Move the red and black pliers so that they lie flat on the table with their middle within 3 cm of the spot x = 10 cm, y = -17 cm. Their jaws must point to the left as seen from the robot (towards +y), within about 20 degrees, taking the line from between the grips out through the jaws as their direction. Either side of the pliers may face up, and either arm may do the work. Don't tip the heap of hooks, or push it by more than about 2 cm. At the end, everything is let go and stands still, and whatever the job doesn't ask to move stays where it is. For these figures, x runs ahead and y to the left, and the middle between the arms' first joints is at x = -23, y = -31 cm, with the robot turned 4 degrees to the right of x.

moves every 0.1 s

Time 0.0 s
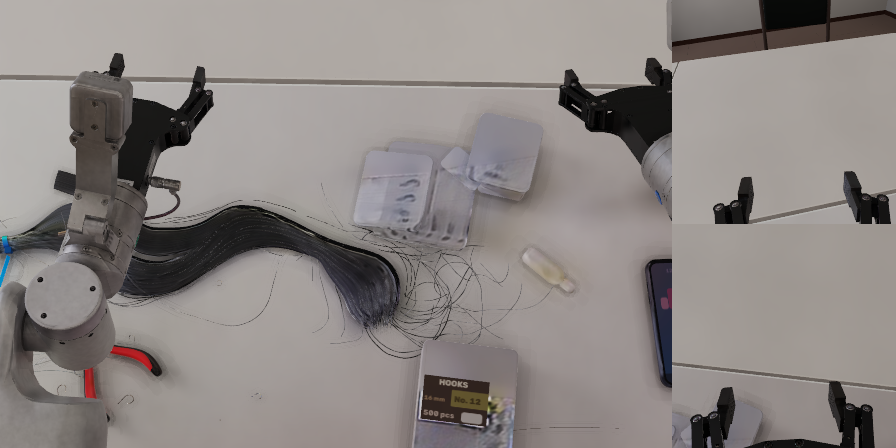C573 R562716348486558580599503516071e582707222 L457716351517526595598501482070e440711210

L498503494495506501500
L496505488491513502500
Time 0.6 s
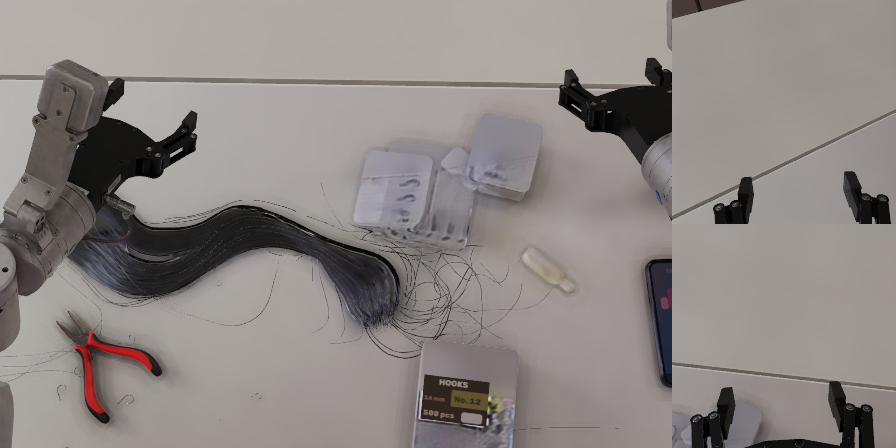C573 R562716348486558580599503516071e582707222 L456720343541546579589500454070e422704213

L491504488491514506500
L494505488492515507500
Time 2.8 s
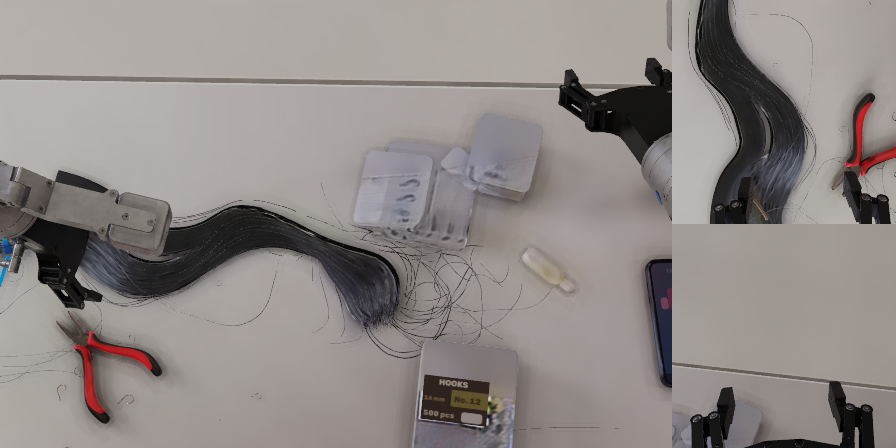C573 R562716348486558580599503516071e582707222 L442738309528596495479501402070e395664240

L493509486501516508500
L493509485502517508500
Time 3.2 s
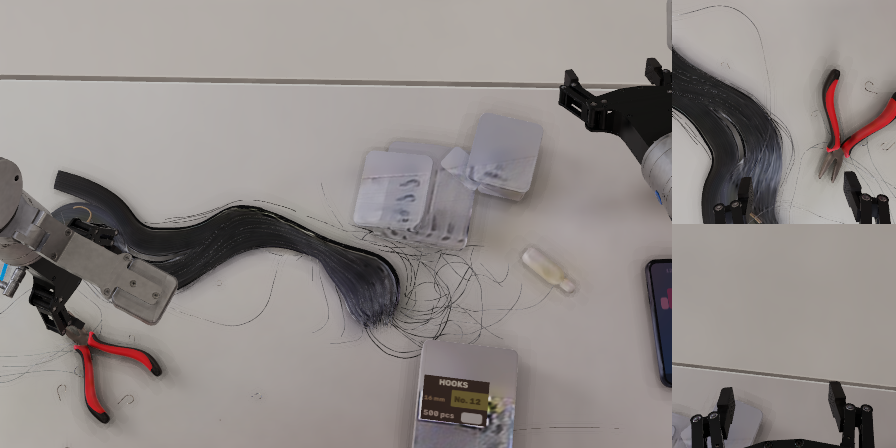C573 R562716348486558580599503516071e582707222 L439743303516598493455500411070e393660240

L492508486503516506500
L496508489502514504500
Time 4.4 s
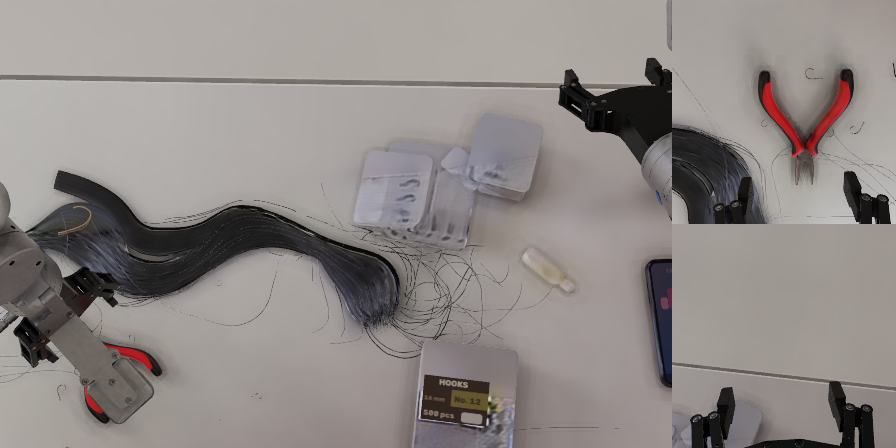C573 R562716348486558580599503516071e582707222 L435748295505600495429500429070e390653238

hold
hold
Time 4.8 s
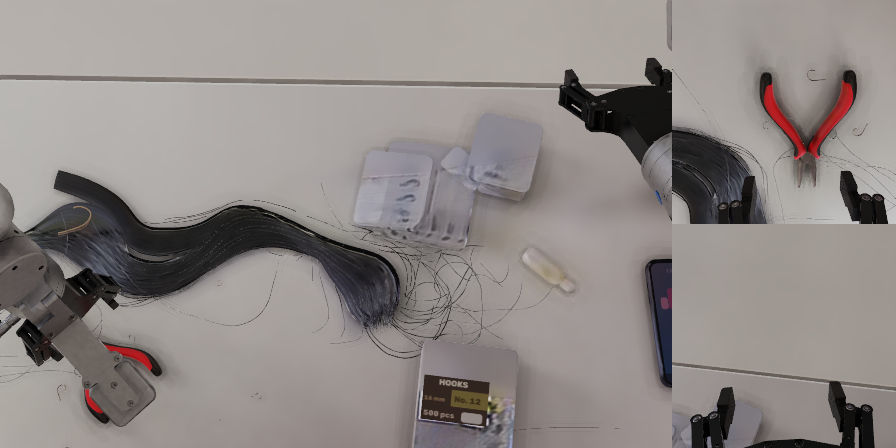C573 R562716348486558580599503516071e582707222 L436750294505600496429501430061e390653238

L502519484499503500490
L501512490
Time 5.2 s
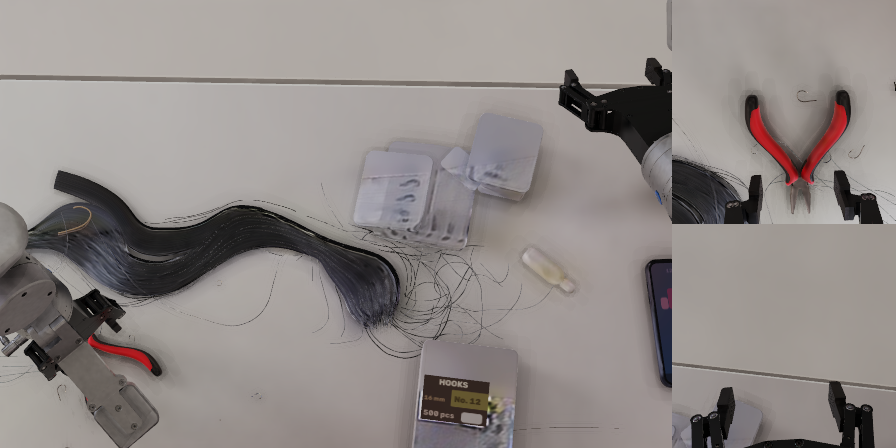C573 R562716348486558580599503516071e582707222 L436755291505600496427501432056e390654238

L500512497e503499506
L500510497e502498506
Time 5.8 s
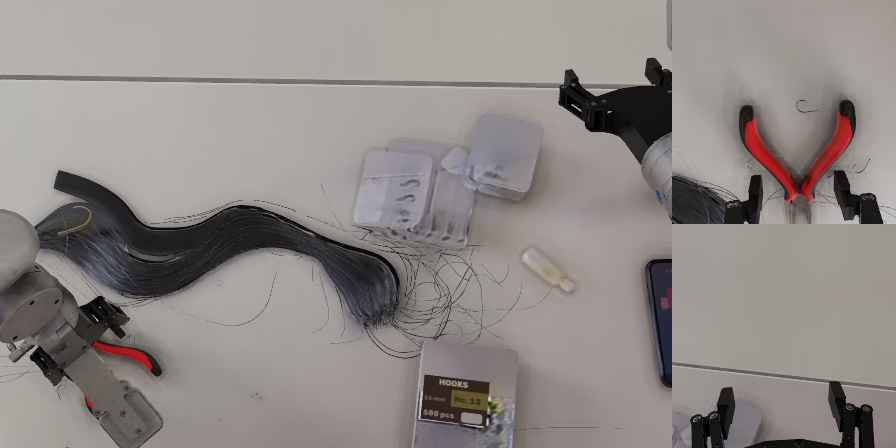C573 R562716348486558580599503516071e582707222 L436759291505600495427501432056e391654239

L500509499
L499505499499500500460
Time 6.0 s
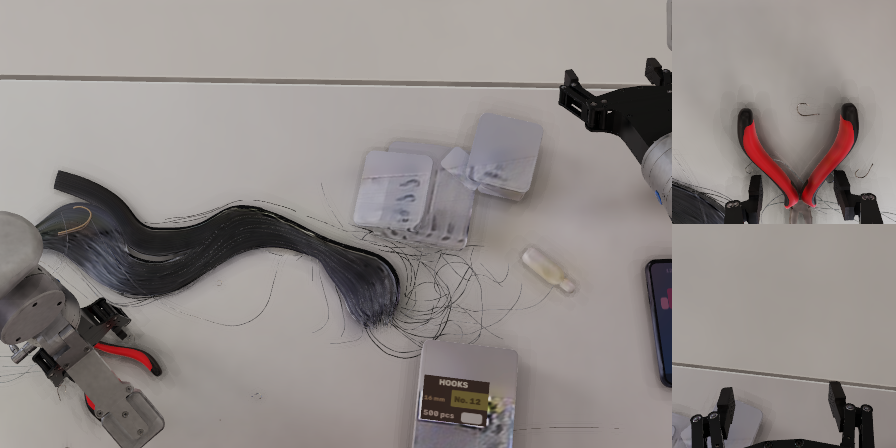C573 R562716348486558580599503516071e582707222 L436761291505600495427501432056e391655240

L499502499499501500460
L500501499500500500460
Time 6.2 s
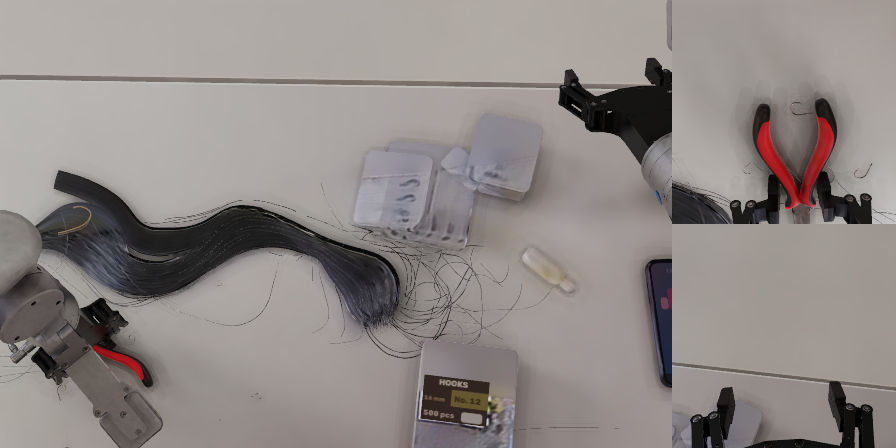C573 R562716348486558580599503516071e582707222 L436761291505600495427500432029e392655240

L501501499500500500471
L500501499500500500471
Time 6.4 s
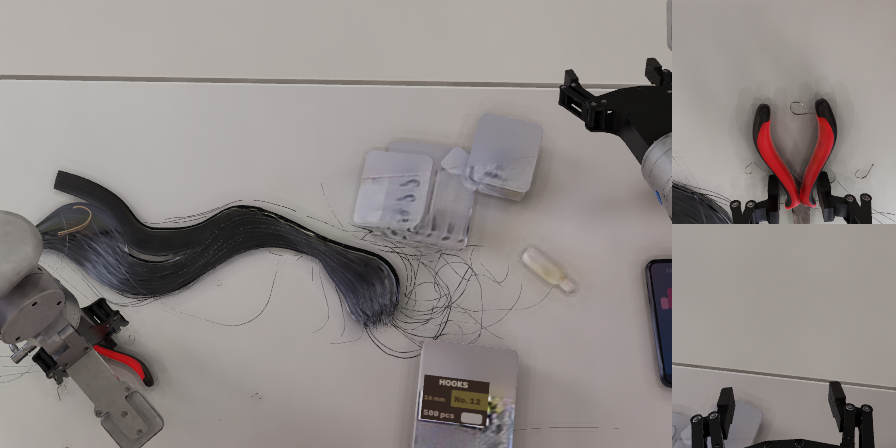C573 R562716348486558580599503516071e582707222 L436761291505600495427500432029e392655240

L500501499500500501471
hold
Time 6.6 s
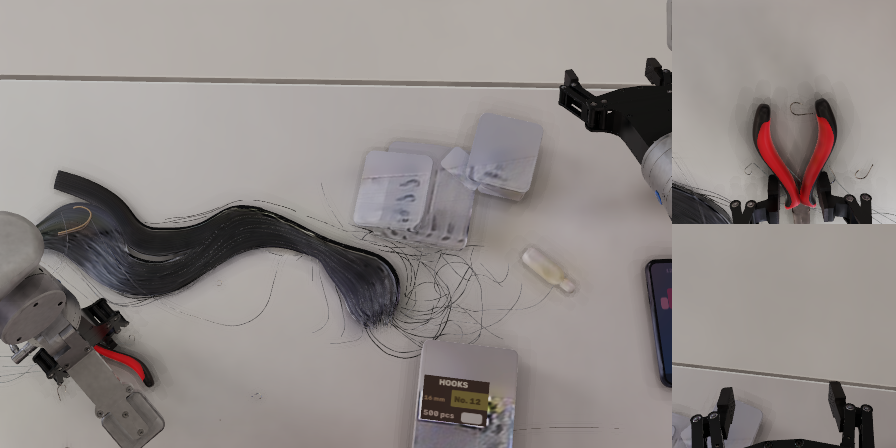C573 R562716348486558580599503516071e582707222 L436761291505600495427500432029e392655240

hold
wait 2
L502490499500498500490
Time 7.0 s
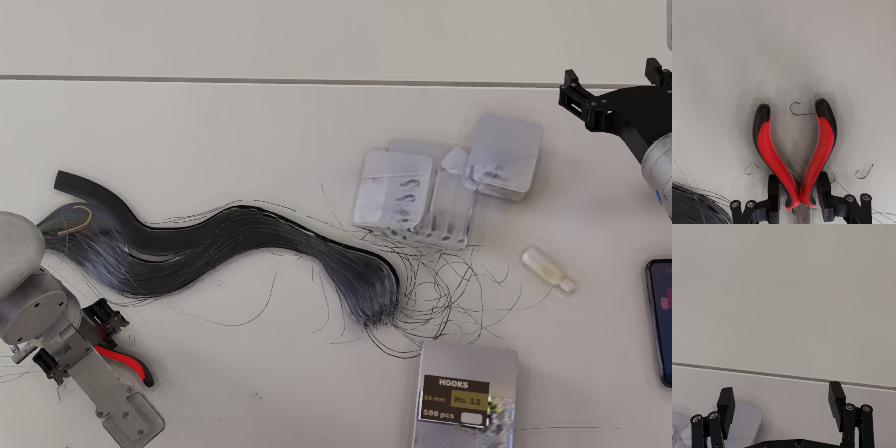C573 R562716348486558580599503516071e582707222 L436761290504600495427500431029e391655240

L505480499500496500490
L513477502501489499490
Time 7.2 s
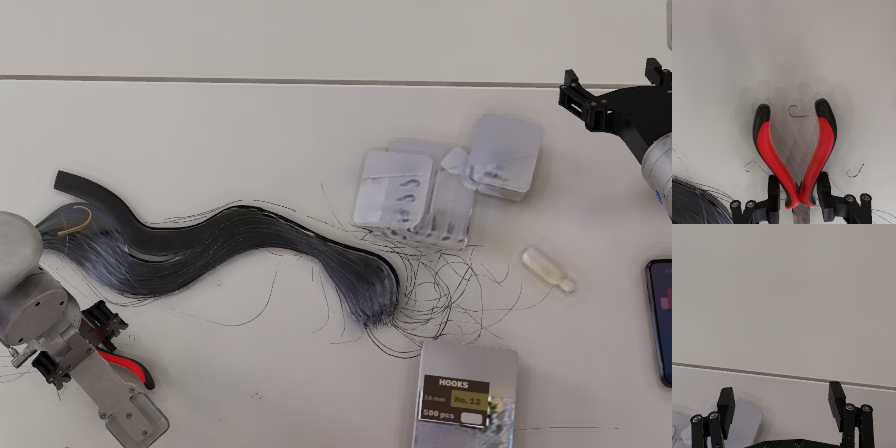C573 R562716348486558580599503516071e582707222 L437758289504600494429499430029e391654239

L521481502501483499490
L523487500500482500490
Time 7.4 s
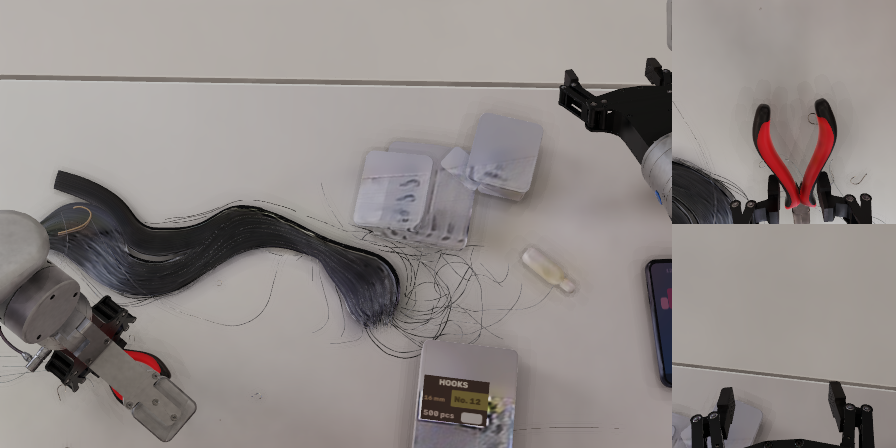C573 R562716348486558580599503516071e582707222 L440754289505600495439499421029e391654239

L524490500501483500490
L525493500501483499490
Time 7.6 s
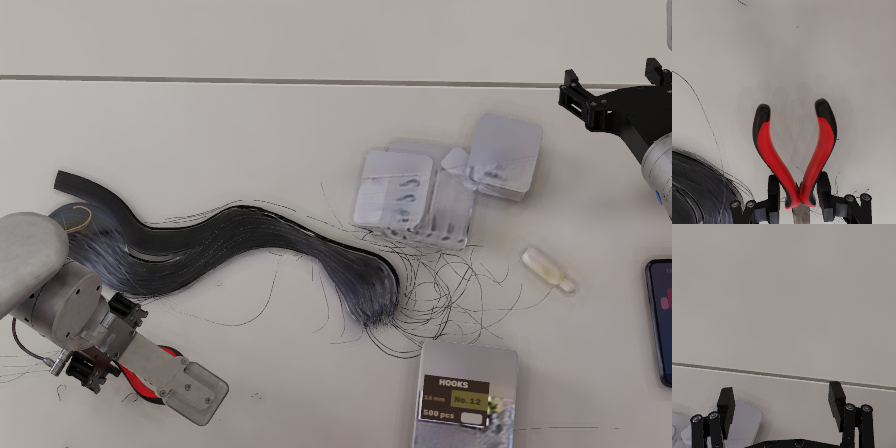C573 R562716348486558580599503516071e582707222 L445753289505600496450499413029e391654240

L525495499500482499490
L525497499500482499490e506501511
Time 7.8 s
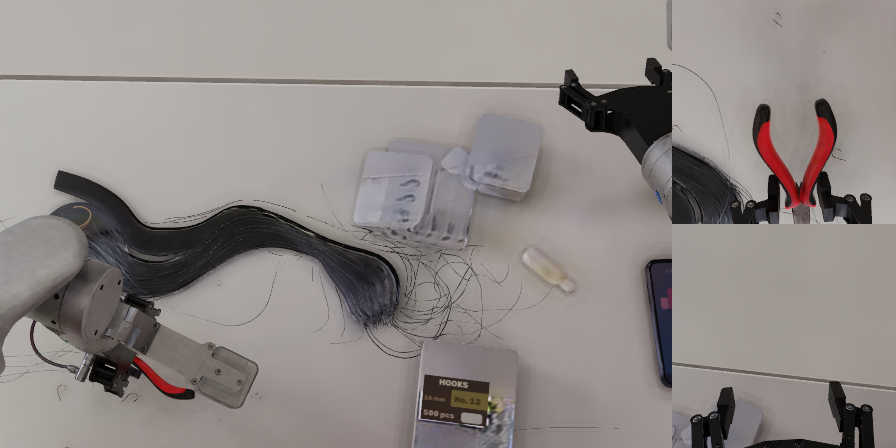C573 R562716348486558580599503516071e582707222 L449752289506600497463499407029e392655241

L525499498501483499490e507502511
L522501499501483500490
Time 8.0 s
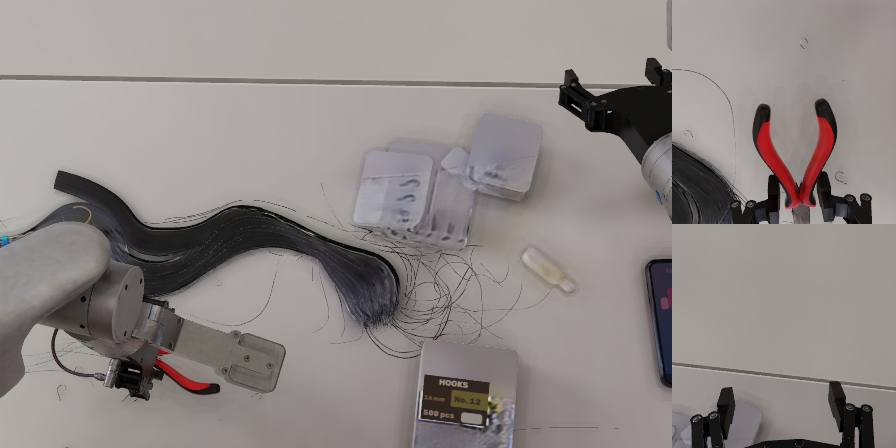C573 R562716348486558580599503516071e582707222 L454752288507600498476500403029e394656243

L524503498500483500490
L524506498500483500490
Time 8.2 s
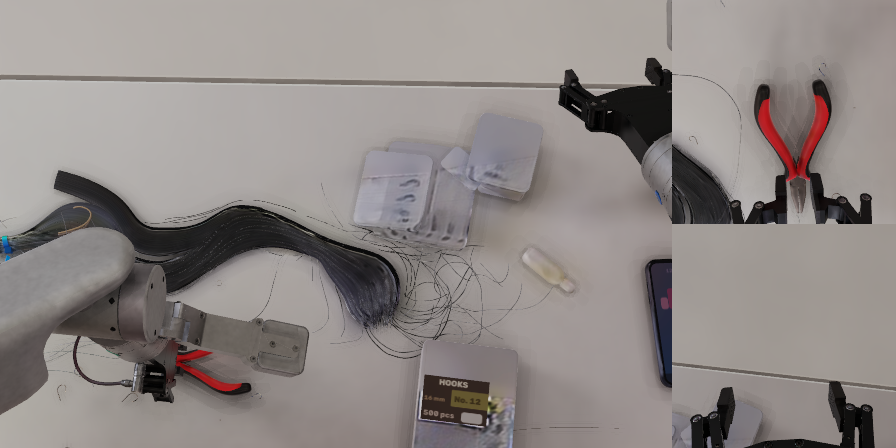C573 R562716348486558580599503516071e582707222 L460753288506600500493500400009e396659245

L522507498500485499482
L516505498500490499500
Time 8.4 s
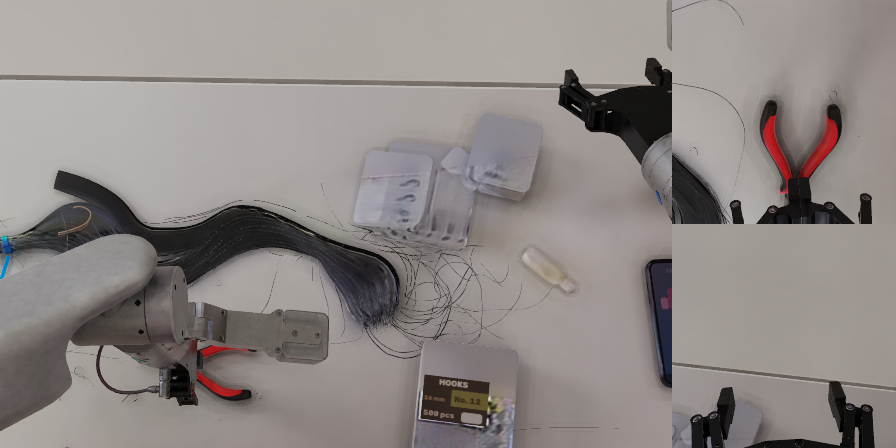C573 R562716348486558580599503516071e582707222 L464755287506600500502500400000e398662246

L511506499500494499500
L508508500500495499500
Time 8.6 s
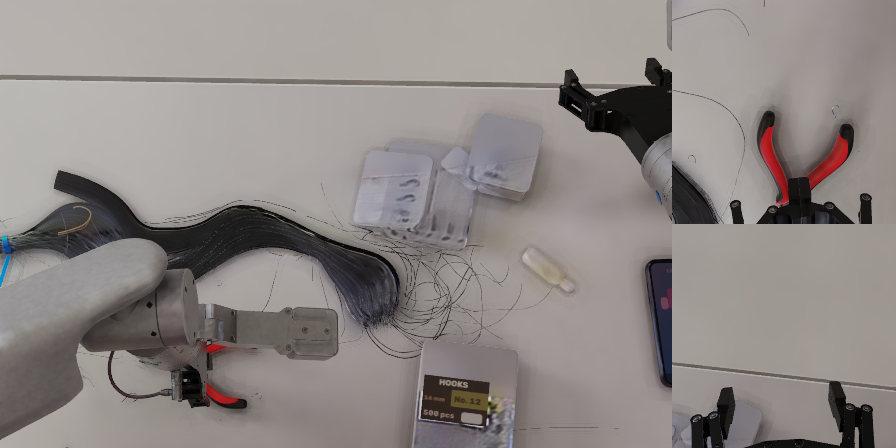C573 R562716348486558580599503516071e582707222 L465756287507600501506500400000e399664246

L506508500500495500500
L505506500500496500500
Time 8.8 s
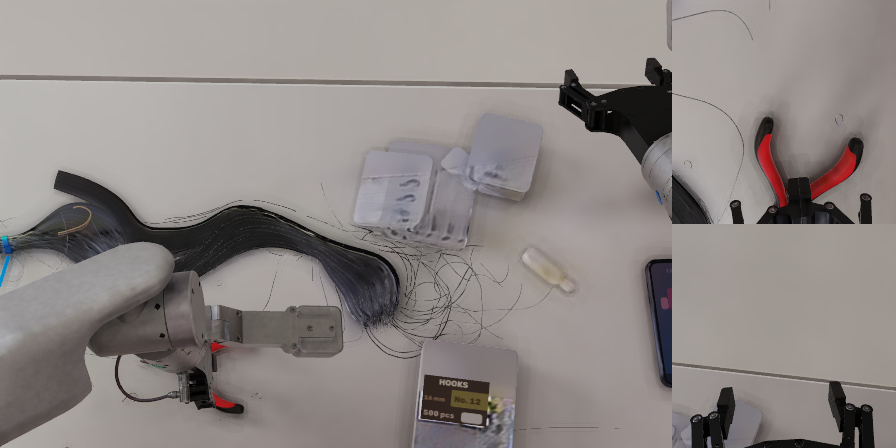C573 R562716348486558580599503516071e582707222 L466758287507600501510500400000e400666246

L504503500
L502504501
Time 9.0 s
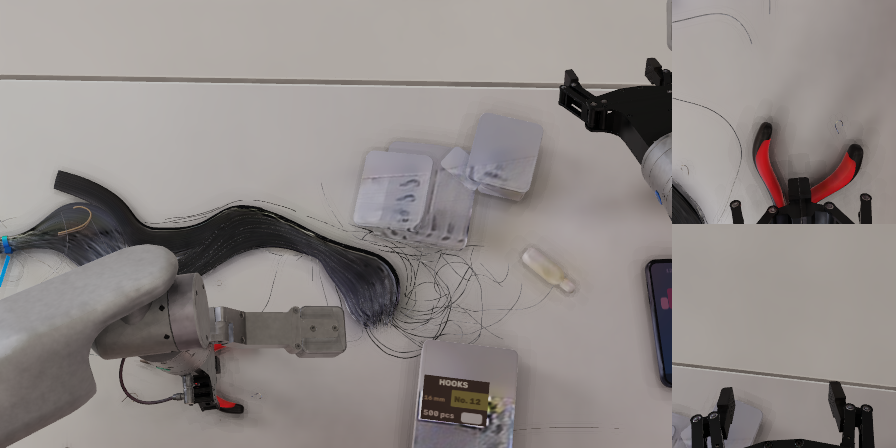C573 R562716348486558580599503516071e582707222 L467759287507600501511500401000e400667246

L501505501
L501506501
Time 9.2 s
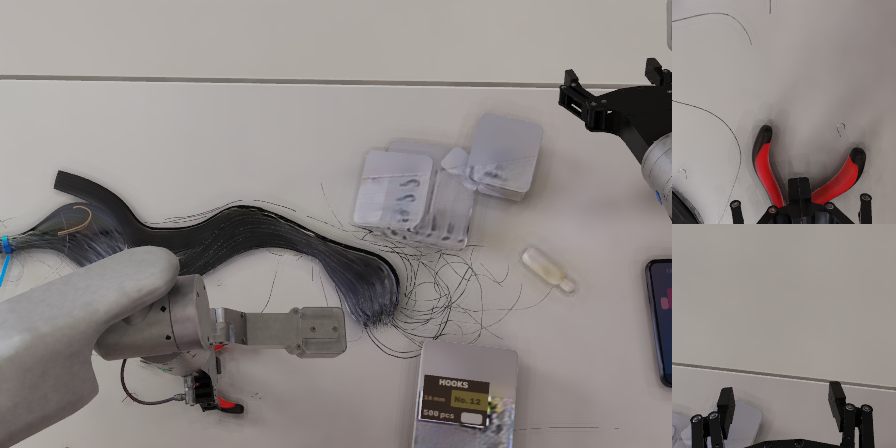C573 R562716348486558580599503516071e582707222 L467760287507600501511500401000e400667246

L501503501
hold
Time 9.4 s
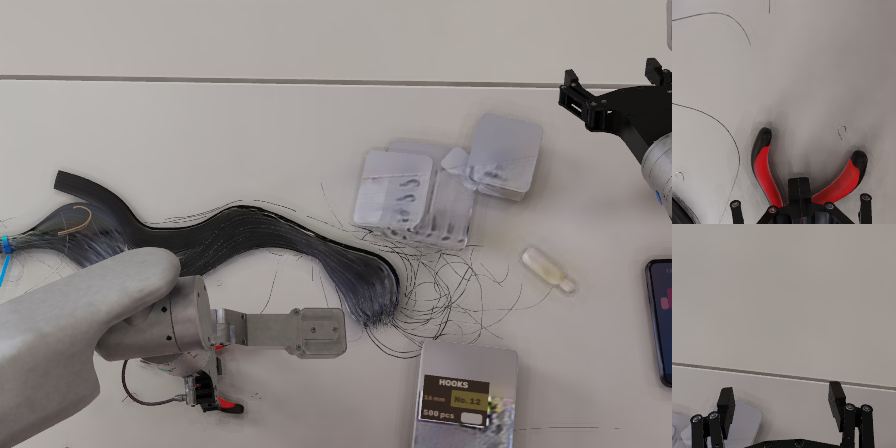C573 R562716348486558580599503516071e582707222 L467761287507600501511500401000e401668246

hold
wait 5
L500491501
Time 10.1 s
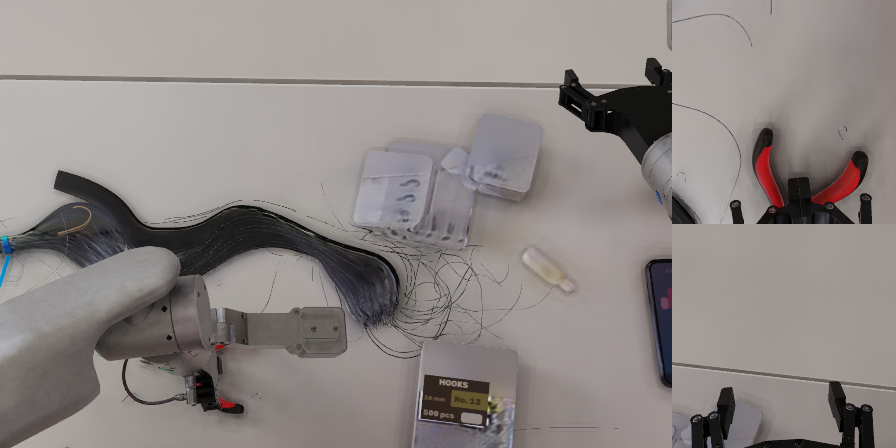C573 R562716348486558580599503516071e582707222 L467760287507600501511500401000e400668246

L500483501
L495481502500506500540
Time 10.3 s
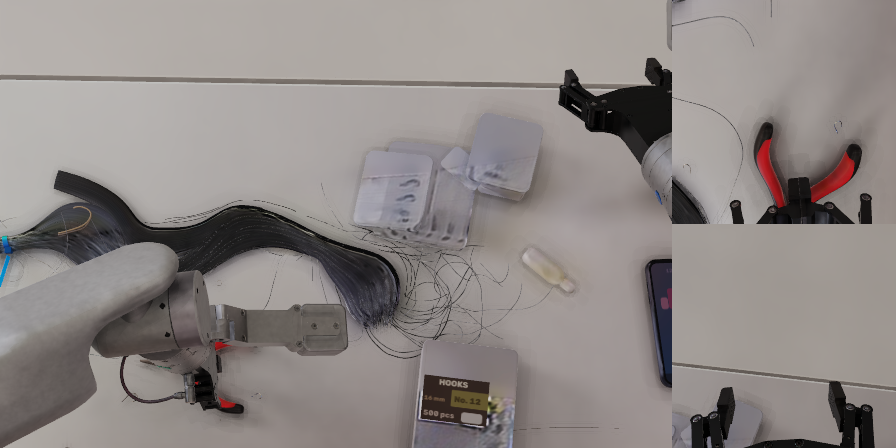C573 R562716348486558580599503516071e582707222 L467757287507600500509500400004e400665247

L491482502500513500540
L487487503501516501540
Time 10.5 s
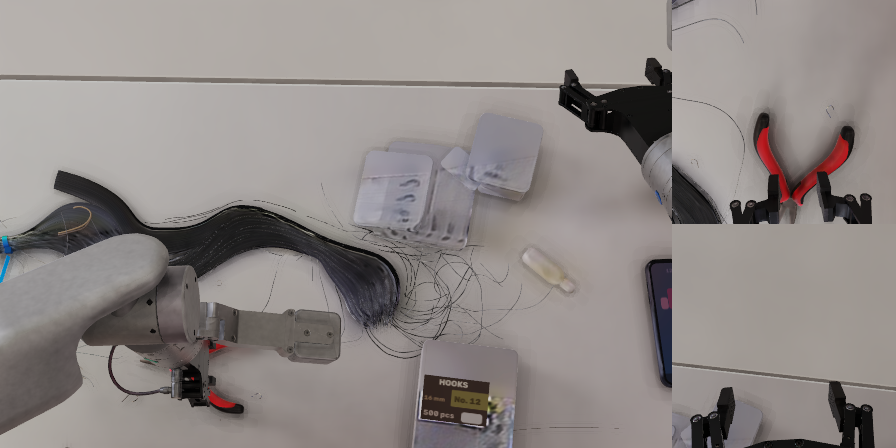C573 R562716348486558580599503516071e582707222 L465754287508600500498500400035e398662247

L486490503501516501533
L488494501500513501520
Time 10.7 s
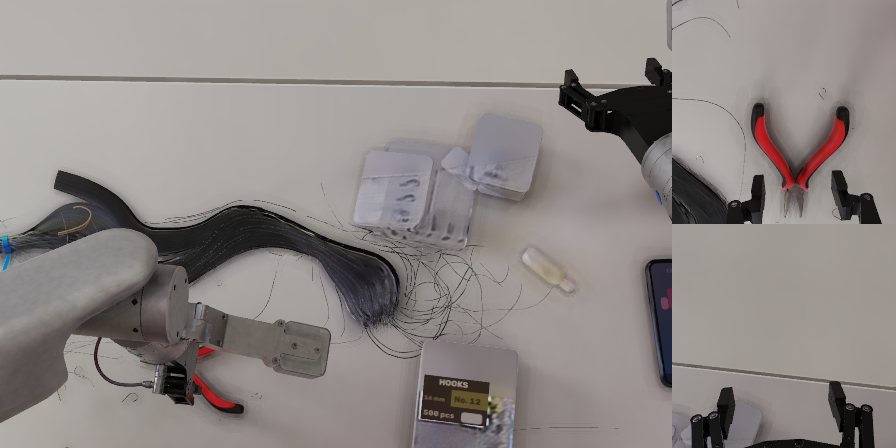C573 R562716348486558580599503516071e582707222 L463752287507600499487500401056e397659247

L490497501500511500509
L492499501500508500500
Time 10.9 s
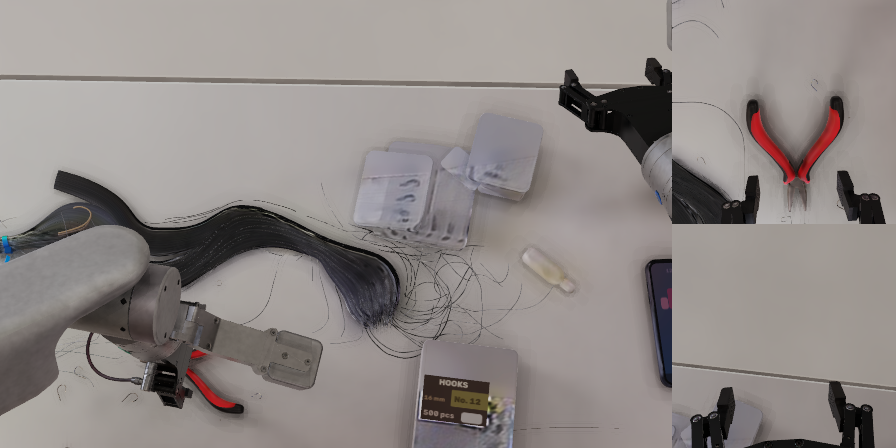C573 R562716348486558580599503516071e582707222 L462751288508600499479500402060e396657247

L494500501
L497500500
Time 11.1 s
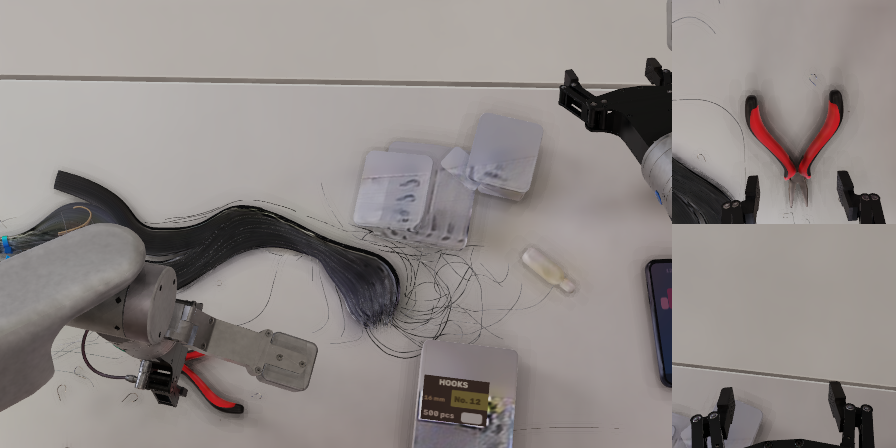C573 R562716348486558580599503516071e582707222 L461751288508600499478500402060e396657247

L498501499
hold
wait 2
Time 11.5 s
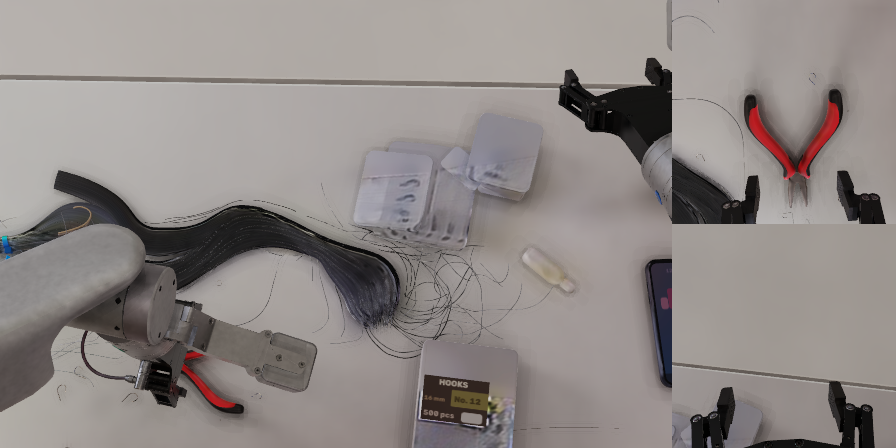C573 R562716348486558580599503516071e582707222 L461751288507600499478500403060e396657246

hold
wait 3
L501507500500499500495
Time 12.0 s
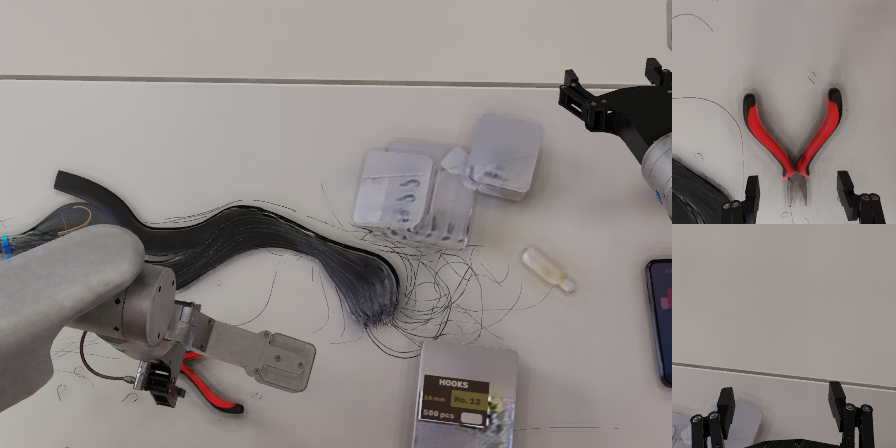C573 R562716348486558580599503516071e582707222 L461752288507600499478501402060e396657247

L501514500500499500495
L501516498
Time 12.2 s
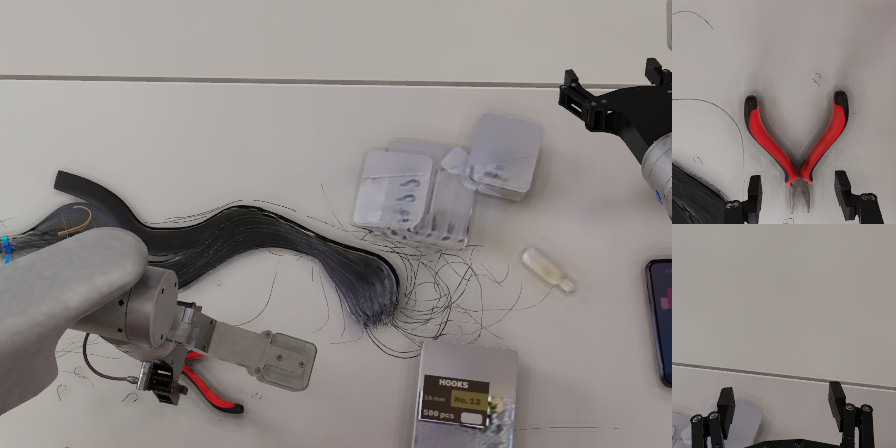C573 R562716348486558580599503516071e582707222 L461755288507600499479501402057e397658247

L501511498
L501509499
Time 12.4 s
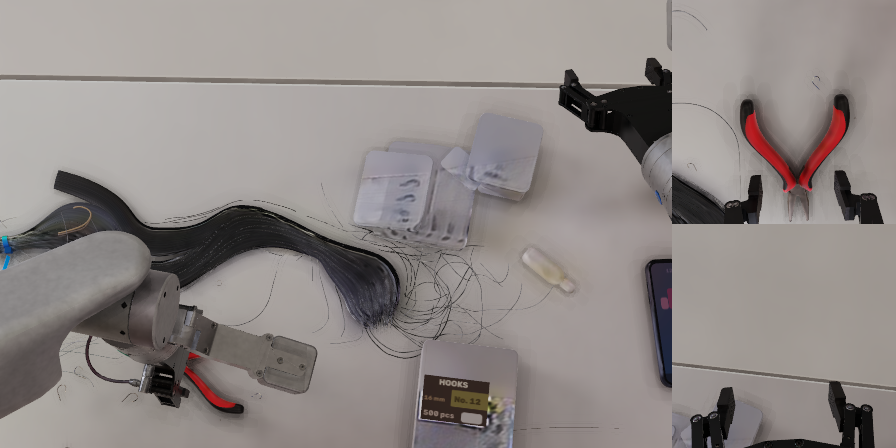C573 R562716348486558580599503516071e582707222 L461756288507600499479500402056e397659247

L501509500
L501509499
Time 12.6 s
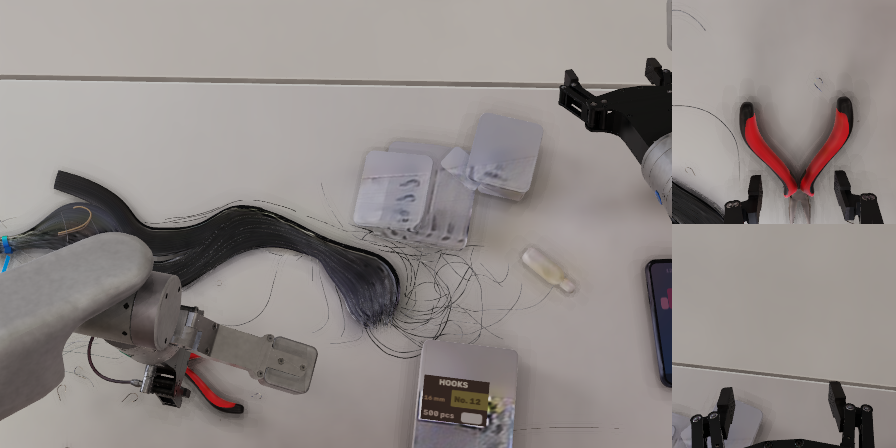C573 R562716348486558580599503516071e582707222 L461758288507600499479500402056e398660247

L501507499
L501507499
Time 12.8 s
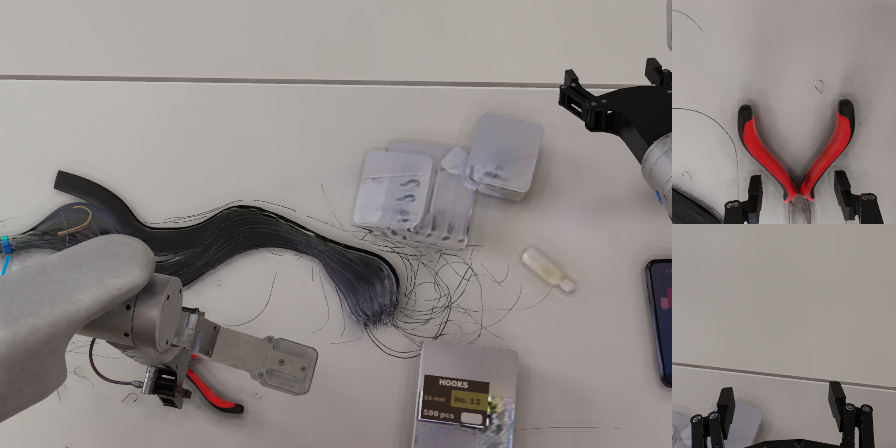C573 R562716348486558580599503516071e582707222 L461759288507600499479500402056e398660247

L501508499
L501506499
